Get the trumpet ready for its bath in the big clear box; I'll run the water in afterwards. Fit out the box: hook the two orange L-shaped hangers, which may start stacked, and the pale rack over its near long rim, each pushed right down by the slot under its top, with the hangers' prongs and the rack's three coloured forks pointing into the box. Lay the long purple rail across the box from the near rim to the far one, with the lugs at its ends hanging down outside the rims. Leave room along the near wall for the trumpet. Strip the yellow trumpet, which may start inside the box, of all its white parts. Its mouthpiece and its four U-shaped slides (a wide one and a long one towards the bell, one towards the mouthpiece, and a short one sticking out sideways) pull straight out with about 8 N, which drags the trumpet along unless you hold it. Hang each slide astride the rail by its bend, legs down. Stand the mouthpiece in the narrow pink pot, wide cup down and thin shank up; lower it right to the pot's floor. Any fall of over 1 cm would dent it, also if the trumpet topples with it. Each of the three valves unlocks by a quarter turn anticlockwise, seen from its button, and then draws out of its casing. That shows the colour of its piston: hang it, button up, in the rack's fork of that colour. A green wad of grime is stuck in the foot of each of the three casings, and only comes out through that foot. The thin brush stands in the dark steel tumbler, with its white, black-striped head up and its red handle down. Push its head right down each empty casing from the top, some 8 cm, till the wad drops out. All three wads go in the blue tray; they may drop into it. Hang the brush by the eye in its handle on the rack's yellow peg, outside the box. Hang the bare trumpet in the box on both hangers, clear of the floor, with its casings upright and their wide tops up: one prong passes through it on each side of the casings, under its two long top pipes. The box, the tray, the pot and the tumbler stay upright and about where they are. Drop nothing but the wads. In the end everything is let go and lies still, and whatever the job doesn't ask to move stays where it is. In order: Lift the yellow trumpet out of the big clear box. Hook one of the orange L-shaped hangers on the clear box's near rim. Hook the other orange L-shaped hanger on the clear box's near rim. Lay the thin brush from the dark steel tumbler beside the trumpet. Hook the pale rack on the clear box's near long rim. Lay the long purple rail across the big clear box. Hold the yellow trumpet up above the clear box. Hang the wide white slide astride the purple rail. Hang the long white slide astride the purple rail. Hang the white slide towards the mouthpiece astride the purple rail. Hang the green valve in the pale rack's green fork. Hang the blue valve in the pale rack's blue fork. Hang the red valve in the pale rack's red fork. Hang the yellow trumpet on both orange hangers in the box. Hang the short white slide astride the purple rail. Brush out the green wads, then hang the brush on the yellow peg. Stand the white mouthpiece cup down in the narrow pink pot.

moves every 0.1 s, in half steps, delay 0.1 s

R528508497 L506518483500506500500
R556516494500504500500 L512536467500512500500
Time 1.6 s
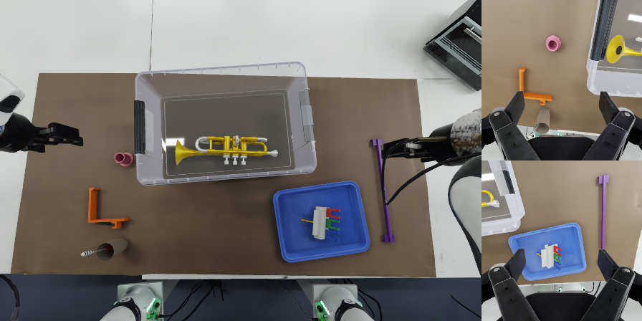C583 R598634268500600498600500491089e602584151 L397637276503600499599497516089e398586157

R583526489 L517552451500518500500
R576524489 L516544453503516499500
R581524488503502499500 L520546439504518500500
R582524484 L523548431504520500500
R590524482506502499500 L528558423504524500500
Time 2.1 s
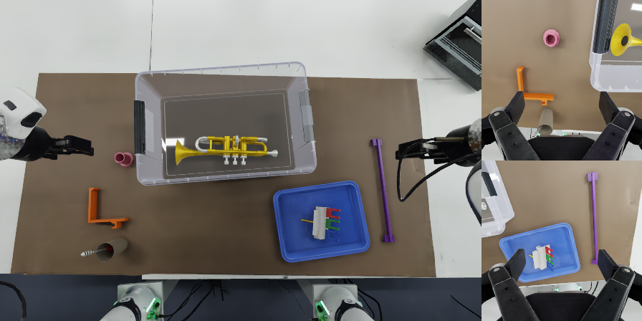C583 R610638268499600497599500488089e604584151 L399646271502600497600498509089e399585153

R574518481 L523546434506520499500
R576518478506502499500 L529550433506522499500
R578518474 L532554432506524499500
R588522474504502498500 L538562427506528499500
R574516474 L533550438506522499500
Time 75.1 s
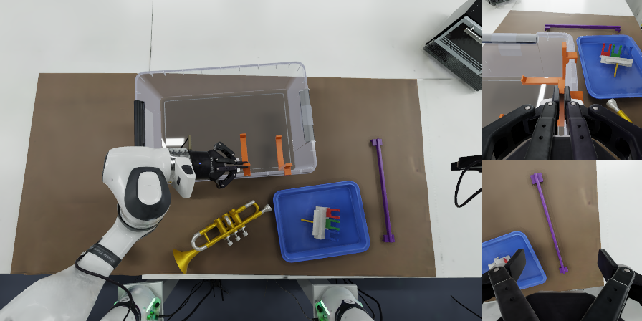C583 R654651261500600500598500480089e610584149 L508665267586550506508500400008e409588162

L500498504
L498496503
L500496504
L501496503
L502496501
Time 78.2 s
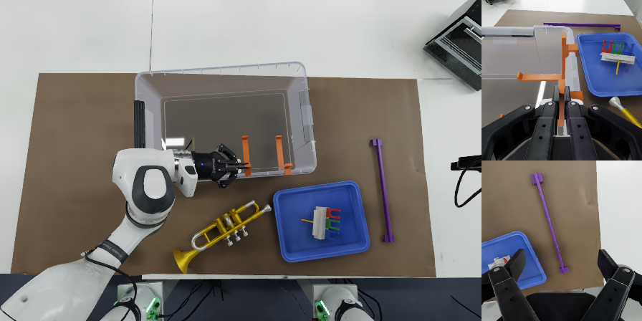C583 R654651261500600500598500480089e610584149 L509672267588548506507499400008e409589166

L493544493501500506493
L493544493500500507493
L493544493500500507493
L493544493500500507493
L493544493500500507493
L493544493500500507493
L493544493500500507493
L493544493500500507493
L493542493500500507493
L492528495500500507493
L492514495501500506493
L492498497501500506493
L491484499503500507493
L491470499501500506493
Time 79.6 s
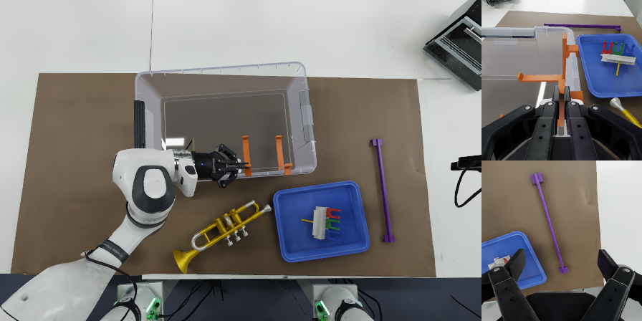C583 R654651261500600500598500480089e610584149 L509671268588547506507499400008e409589166

L491458499501500506493
L490466493500500507493
L489476488498500506493
L486486484497500508493
L486492481497502508493
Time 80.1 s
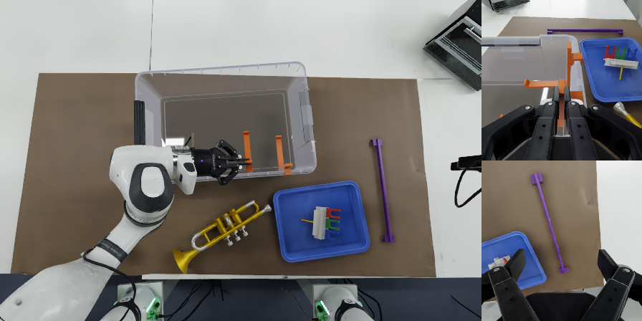C583 R654651261500600500598500480089e610584149 L510667270588546507508502400008e409589166

L486494481497502508493
L486494481496500507493
L489492484497500505493
L491496485
L491500487
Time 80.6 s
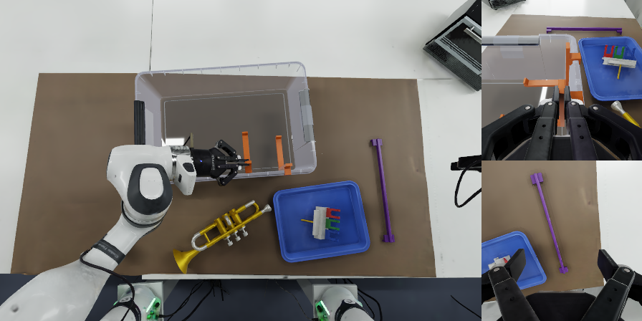C583 R654651261500600500598500480089e610584149 L509666269587548507507501400008e409589164

L494504491
L496506495
L498504499
hold
L500500504
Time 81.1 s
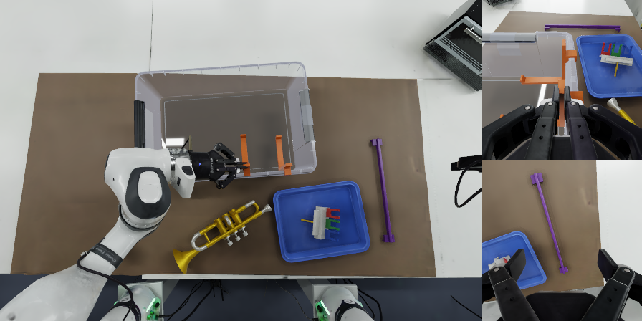C583 R654651261500600500598500480089e610584149 L508666267587549506507500400008e409588163

L501498506
L502498504
L502498504
L502498504
L502498504
L502498504
L502498504
L502498504
L502498504
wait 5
L501508498
L502514497
L502520494499500502493
L502520494
L500524496
L499528497
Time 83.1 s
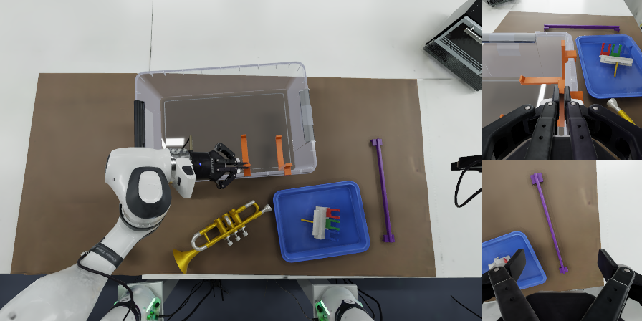C583 R654651261500600500598500480089e610584149 L508666267587549506507500400008e409588163

L498524499
L498528499
L500528500
L500528500
L499530502
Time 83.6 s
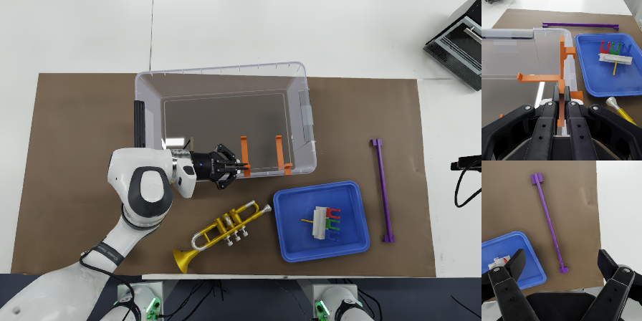C583 R654651261500600500598500480089e610584149 L508669266587550505506499400008e409588164

L499532502
L501532503
L500532504
L500532504
L500530504
